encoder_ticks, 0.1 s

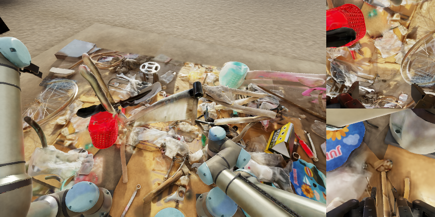R joints -56 -55 -152 -78 91 16, 181 -332 62, -23 -13 -96, -32 95 -5, 26. L joints 110 -107 81 -90 -99 17, 378 528 564, 46 0 -89, -1 100 0, 88. Camera -121 -48 960, 65 2 -76, 4 -100 1
1413,1423,315,1157,3083,2235,26,3295,826,2965,1025,919,2247,88

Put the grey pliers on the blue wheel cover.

1393,1347,281,1256,3099,2204,26,3295,826,2965,1025,919,2247,88
